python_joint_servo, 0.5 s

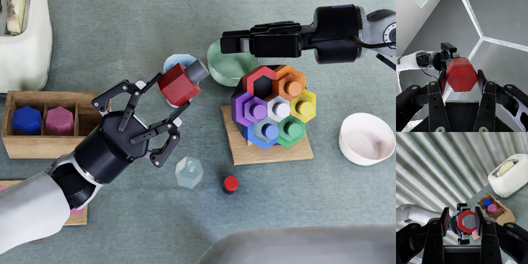R joints -59 -32 58 -96 -14 -8 38, 424 21 363, 15 95 -27, 76 -28 -58, 40. L joints -36 34 -77 -75 121 -22 -67, 405 96 280, 40 -71 58, 54 70 47, 54. Camera -24 178 845, 53 -17 -83, -11 -99 13
right.servo_j([-1.022, -0.555, 1.010, -1.679, -0.236, -0.140, 0.663])
right.gripper.move(0.040)
left.servo_j([-0.626, 0.589, -1.337, -1.317, 2.110, -0.377, -1.167])
left.gripper.move(0.054)

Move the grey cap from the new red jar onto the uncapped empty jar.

right.servo_j([-1.038, -0.511, 1.038, -1.644, -0.156, -0.203, 0.661])
right.gripper.move(0.041)
left.servo_j([-0.603, 0.536, -1.305, -1.270, 2.131, -0.379, -1.268])
left.gripper.move(0.012)
